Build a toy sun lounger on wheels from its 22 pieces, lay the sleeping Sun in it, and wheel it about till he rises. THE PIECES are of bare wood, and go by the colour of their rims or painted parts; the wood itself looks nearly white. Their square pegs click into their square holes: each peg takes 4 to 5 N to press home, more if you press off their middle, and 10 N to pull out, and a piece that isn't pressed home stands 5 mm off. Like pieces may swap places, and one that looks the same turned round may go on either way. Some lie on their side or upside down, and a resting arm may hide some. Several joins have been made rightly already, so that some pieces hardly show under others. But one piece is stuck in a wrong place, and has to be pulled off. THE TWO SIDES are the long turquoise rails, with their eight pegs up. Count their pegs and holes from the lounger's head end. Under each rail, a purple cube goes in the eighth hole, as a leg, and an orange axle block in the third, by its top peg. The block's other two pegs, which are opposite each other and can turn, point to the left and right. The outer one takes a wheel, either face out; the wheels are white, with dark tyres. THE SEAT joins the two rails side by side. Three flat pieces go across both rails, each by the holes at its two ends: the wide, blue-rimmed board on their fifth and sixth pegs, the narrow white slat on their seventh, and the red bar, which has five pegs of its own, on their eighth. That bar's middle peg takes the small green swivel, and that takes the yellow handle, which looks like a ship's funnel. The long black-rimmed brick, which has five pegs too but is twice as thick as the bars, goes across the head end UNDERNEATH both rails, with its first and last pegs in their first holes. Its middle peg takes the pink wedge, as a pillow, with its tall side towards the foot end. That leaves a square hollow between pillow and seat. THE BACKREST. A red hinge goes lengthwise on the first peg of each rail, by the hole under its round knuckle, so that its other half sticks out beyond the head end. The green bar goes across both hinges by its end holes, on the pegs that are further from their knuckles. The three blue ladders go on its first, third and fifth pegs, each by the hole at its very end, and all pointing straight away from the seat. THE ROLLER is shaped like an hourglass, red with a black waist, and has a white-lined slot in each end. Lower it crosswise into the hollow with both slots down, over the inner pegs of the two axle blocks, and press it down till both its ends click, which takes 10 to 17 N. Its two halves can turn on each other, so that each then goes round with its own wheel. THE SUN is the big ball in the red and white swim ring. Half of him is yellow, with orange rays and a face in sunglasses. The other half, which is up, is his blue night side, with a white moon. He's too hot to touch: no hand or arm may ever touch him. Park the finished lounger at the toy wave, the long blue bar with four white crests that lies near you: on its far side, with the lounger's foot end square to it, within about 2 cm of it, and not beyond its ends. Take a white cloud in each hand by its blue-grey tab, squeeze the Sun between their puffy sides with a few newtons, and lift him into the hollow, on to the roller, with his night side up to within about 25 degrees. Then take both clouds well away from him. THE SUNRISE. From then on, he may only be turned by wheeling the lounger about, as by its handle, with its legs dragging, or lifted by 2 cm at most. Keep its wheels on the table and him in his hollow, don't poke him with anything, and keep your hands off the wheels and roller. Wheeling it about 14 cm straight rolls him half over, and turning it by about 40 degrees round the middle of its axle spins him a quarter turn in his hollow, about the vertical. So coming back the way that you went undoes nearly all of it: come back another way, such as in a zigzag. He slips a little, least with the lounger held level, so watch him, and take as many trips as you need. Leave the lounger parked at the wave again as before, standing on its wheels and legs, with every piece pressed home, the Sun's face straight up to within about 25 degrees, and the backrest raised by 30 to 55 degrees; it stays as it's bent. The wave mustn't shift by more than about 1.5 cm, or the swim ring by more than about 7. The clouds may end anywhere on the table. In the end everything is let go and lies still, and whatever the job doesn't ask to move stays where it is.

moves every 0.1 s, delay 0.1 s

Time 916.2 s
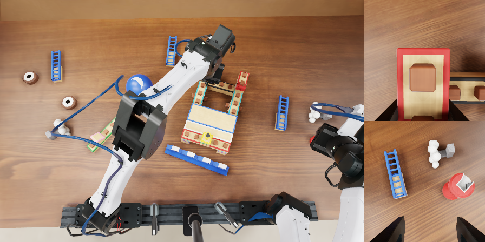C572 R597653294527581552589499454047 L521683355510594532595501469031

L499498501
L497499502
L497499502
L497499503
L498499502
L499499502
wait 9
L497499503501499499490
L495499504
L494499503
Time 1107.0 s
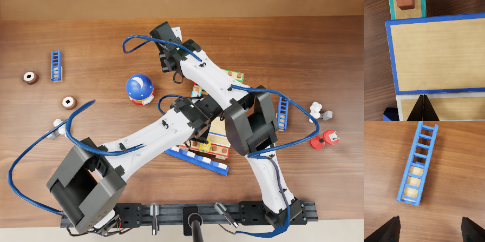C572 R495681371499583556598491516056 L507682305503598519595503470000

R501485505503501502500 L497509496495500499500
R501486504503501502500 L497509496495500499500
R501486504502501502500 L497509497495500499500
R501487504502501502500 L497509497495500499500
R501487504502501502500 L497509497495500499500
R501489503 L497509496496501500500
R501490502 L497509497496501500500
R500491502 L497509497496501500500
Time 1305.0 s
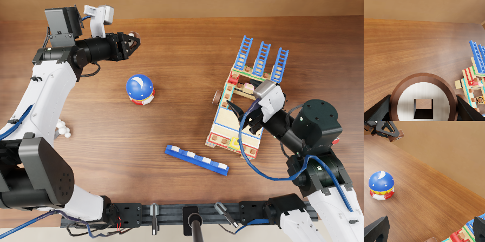C572 R533632316440526576573480565076 L466642360566550557575447460051

R473511483504485499500 L537492473497509490490
R480513486501489498500 L529492480498507492490
R480513484501488498500 L527493478497507491490
R479511483503488499500 L527495475496508491490
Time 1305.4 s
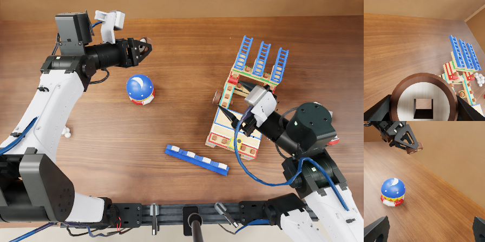C572 R526630313431521570565475572076 L475639353572545552568442456051

R475510481504486499500 L533495469495509490490
R481513484502489498500 L526495477497508492490
R483514487501490498500 L525495475496508492490
R483514488501491498500 L525496472495508492490
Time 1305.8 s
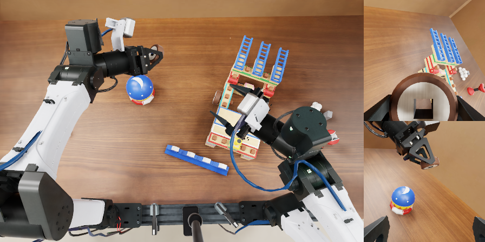C572 R520628310424515563557470576076 L484636345579541546561436453051

R480514487502490499500 L530496465494510491490
R485516489500492498500 L523495474496508493490
R487520493497495497500 L521496473495509493490
R488521497497496497500 L521498470495509493490
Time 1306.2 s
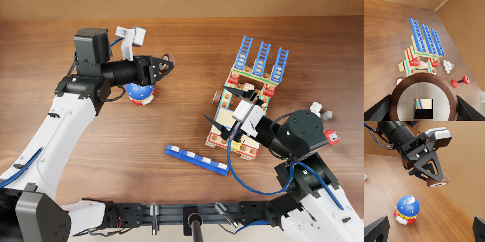C572 R516625307419510558551465578076 L491634336584537539553431451051

R487520499497497498500 L526499463494511492490
R491519500497498498500 L520498471495509493490
R495519499496499498500 L517499473494508494490
R497518498496500498500 L514501475494508494490
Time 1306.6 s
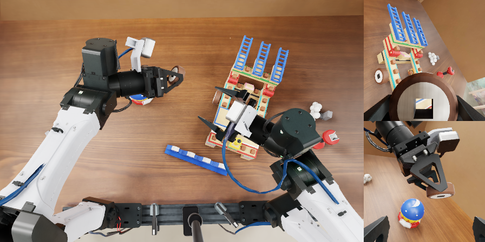C572 R513626307417510554548465580076 L498633326589532531544427449051

R498518498496500498500 L515502475494508495490
R498518498496500497500 L513501478495508495490
R499518499496500497500 L510501483496506496490
R499515499497500498500 L508502485496505497490
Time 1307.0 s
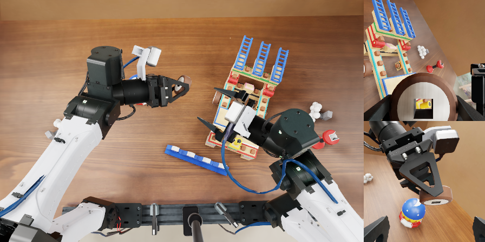C572 R512627306416511554548465581076 L501632319592529525538423449051

R499512500497500498500 L507503487496505497490
R500507500 L506503488497505497490
L506503489497505498490
L506503489497505498490
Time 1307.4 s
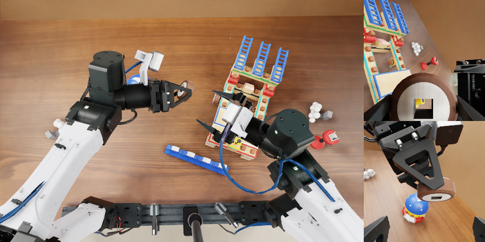C572 R512630306417513554547467582076 L503632315594528522535422449051

L506503489497505498490
L505504490497504498490
L504504494497503499490
L503503496497503499490
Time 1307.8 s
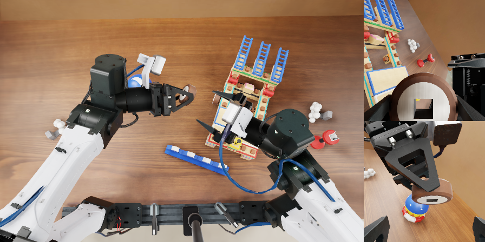C572 R512630306417514554547467582076 L504632313594527519533421449051

L503503497498503499490
L502503498498503499490
L502504498498503499490
L502504498
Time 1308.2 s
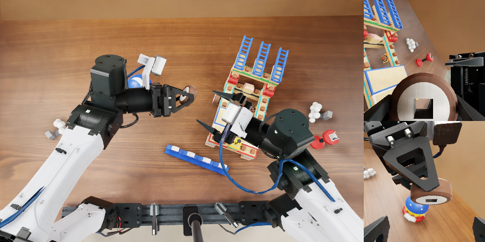C572 R512630306417514554547467582076 L504631312595526518532420449051

L502504500
L501505501
L501505501
L500503501
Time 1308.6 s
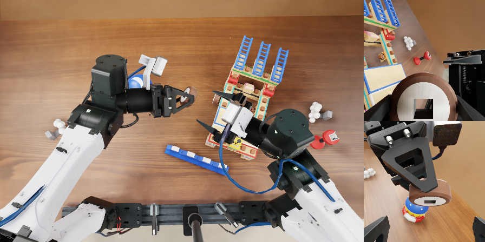C572 R512630306417514554547467582076 L505632312595526516530419449051

L500502501
hold
hold
hold
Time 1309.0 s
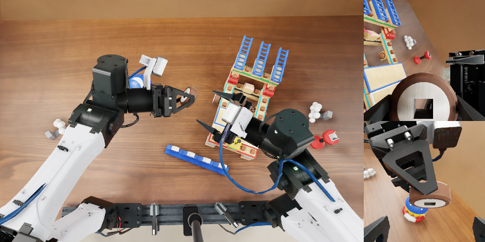C572 R512630306417514554547467582076 L505632312595526516530419450051

R496499504
R492499507501501500500
R490499509
R489495509502502500500
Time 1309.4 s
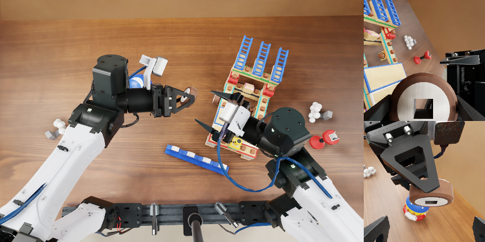C572 R511633307417516553546467582076 L505632312595526516530419450051

R489494510
R488489511503502502500
R488486511503501502500
R489484510503501502500
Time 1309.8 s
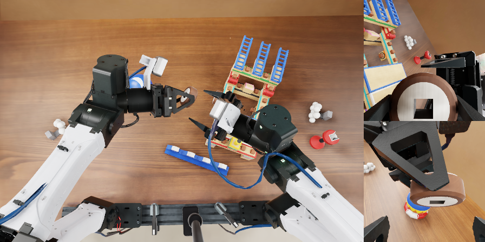C572 R507636310418519553546468583076 L505632312595526516530419450051

R490483509504501503500
R490482508504501503500
R490484508504501503500
R491483508504501503500
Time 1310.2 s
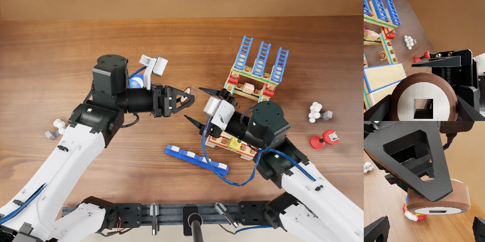C572 R505637311418519554546468582076 L505632312595526516530419450051

R493484506503500503500
R494484504503500503500
R495483503504500503500
R496483503504500503500
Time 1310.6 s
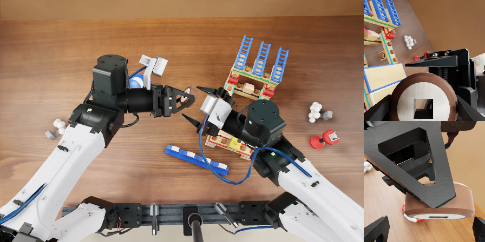C572 R503637312418519554546467582076 L505632312595526516530419450051

R496483503503500503500
R496483503503500503500
R496483503503500503500
R498486503503500503500
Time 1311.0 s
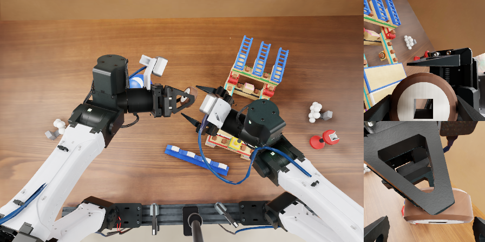C572 R503636313418518554546467582076 L505632312595526516530419450051

R499492502
R499497501
hold
hold
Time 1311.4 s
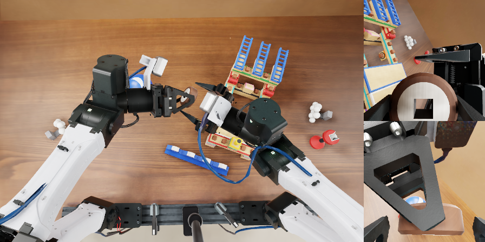C572 R502633313417515554547466581076 L505632312595526516530419450051

R500500500500500500460
R500500500500500500460
R500500500500500500460
R500500499500500500460
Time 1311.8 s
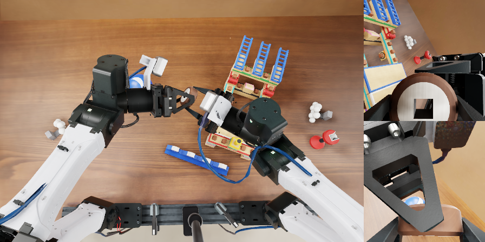C572 R502633313418515554547466581051 L505632312595526516530419450051

R500500499500500500460
R500500499500500500460
hold
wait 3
L500500500500499500514
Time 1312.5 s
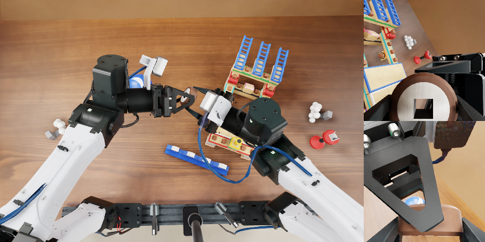C572 R502633313418515555547466581051 L505632312595526516530419450051

L500500500500499500513
L500500500500499500512
hold
hold
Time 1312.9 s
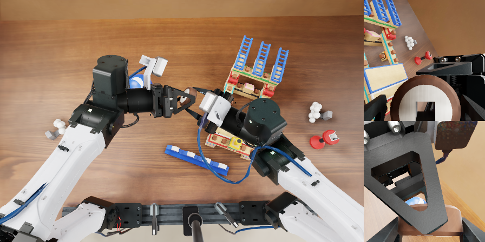C572 R502633313417515554547466581051 L505633312595526517531419449063

hold
L495497499
L489495498
L484493497
L481488496
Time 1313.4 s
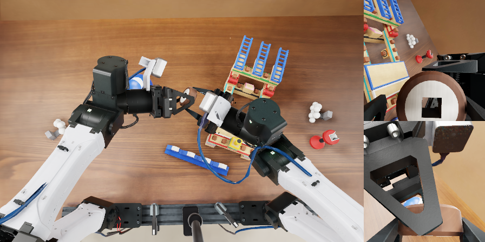C572 R502633313417515554547466581051 L504634311595527516532418452064

L481486499504500499500
L486486501505500499500
L488485503506500499500
L489484503506500499500
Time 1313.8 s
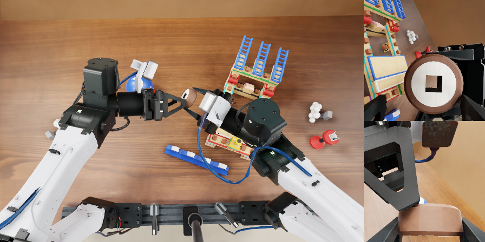C572 R502633313417516554547466581051 L499634310595528515532417455064

L490482502507501499500
L490480500508502498500
L491478499508502498500
L492478499508502497500
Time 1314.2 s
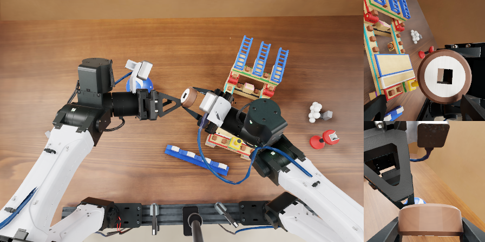C572 R502633313417515554547466581051 L496635310594530517534417456064

L495478499508503497500
L497479500507503497500
L499480500507502498500
L499482501506502498500
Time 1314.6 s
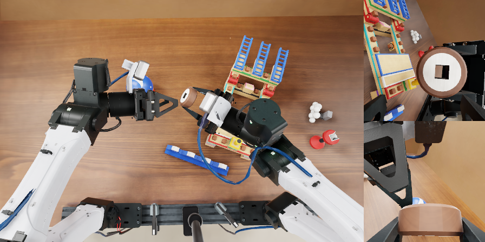C572 R502633313417515554547466581051 L494634310594529516533417455064

L499483501506502498500
L499482501506502498500
L499486500505501498500
L499491499503501498500
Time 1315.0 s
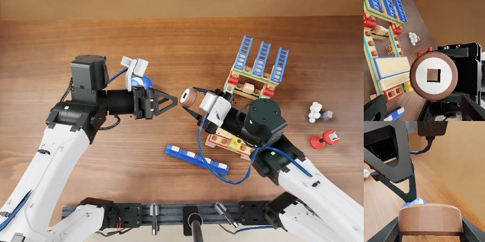C572 R502633313417515554547466581051 L494631310595528517532419451064

L500496499
hold
hold
hold
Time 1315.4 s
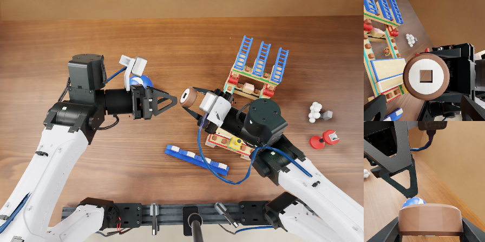C572 R502633313417515554547466581051 L494629310595526516531419450064

hold
R507506508499502496490
R514511516499503491490
R522517523498504486490
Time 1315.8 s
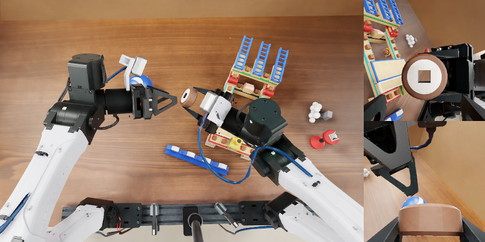C572 R503635314419518555548467581051 L494629310595526516531420449064

R525513526501503484490
R520504521504501487490
R521505519503499487490 L504504504497499503500
R524508517502498486490 L508507509496498506500
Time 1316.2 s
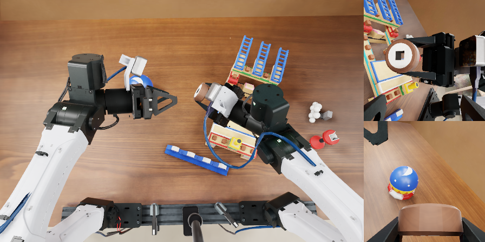C572 R512643321427534559548464580051 L494629310595526516531420449064

R526509518501498486490 L511509514495497508500
R527509515501496487490 L515517520493496511500
R529509514500496488490 L517524523491495514500
R529509512500495488490 L518526525491494515500
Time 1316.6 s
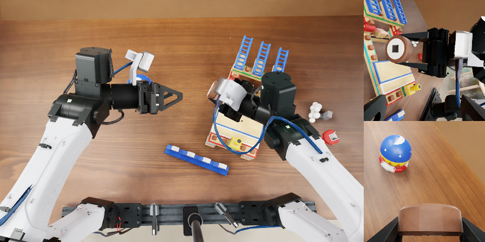C572 R523651326435549558544463582051 L498630313593532516536420452064

R530509509499494489490 L518527525493494517500
R531509507499493490490 L518528525493493518500
R531509507499493491490 L518529524494493518500
R531509504498493493490 L517530523495493518500
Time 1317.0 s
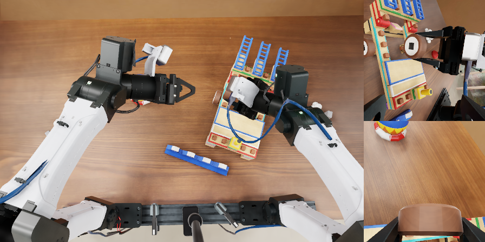C572 R535658328442562553540465585051 L505636319587546516548423459064

R531509501498492494490 L517532521495493519500
R531508500498492495490 L516532519495494519500
R531507497498492497490 L516532518496494520500
R532506495498492499490 L516533517497494520500
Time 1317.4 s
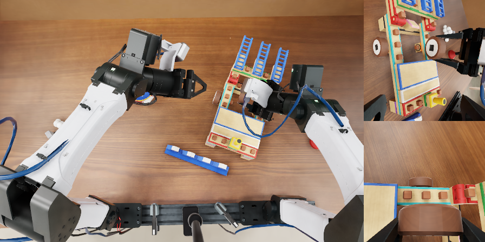C572 R548665327446571545536472589051 L511643324578560516562430464064

R532506494498492501490 L515532516498494520500
R531504493499492503490 L514533514499494520500
R531504491499492505490 L514534514500495520500
R530503490500492506490 L514533512500495520500
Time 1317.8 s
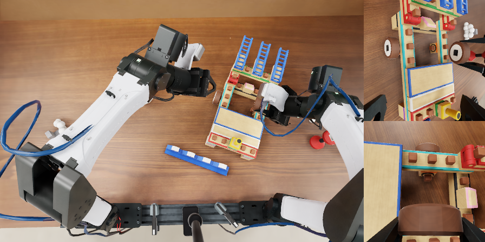C572 R560671322445575536535482592051 L517649327566573516573441466064

R530502490502493508490 L514534511500495521500
R530502488504494510490 L513534510502495522500
R527500490505495510490 L512532509502495520500
R524505492507496510490 L513535508504496523500
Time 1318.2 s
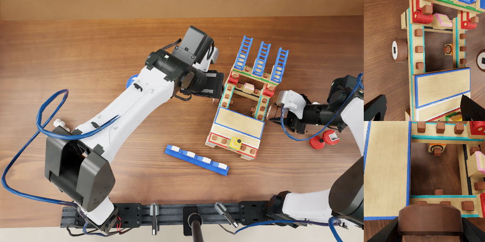C572 R572675316439573530536492593051 L524657329553583518583455467064

R521510494508497510490 L514537507505496525500
R513507497507497508490 L510531506505496520500
R505507500507497506490 L508530505506496520491
R500506503507497504490 L506527505506496520491
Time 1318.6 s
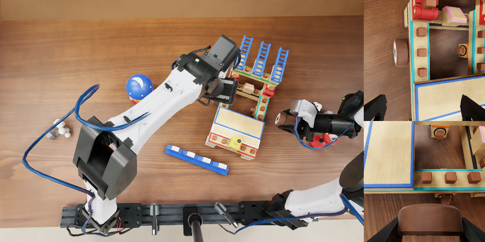C572 R579680312433568530535493593051 L530664328538590520589471465062

R499508503505499504490 L506526507506497519500
R497508501503500504490 L506527503506498518500
R495507499501500505490 L504524502506498516500
R495505498501500505490 L502520502506497515500
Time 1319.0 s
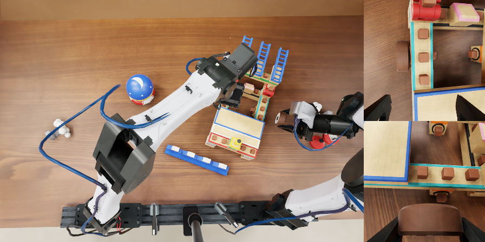C572 R580683314433567532534489593051 L534669329525594525592485464056

R495505498501500505490 L501518502505497513500
R495503498501500505490 L500517503505498511500
R495502497501500505490 L500518502504498511500
R495501497501500505490 L500518501504498512500
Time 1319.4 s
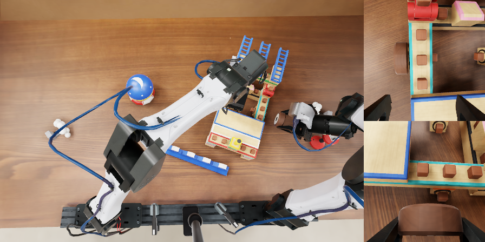C572 R580684314433567532533489594051 L536671328518594529593494464056

R495500498501500505490 L502518500504499512500
R495500498501501505490 L500517500504499510500
R495500498501501505490 L498515502503498508500
R496499498500501504490 L496513503502498507500
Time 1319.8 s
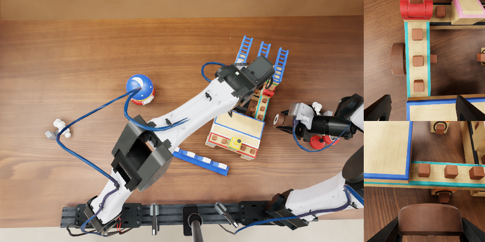C572 R579684313432566532534489594051 L537673328513594531593500463056

R498499500 L496513502502498507500
L496513501501498507500
L496513501501498506500
L497511501501499505500
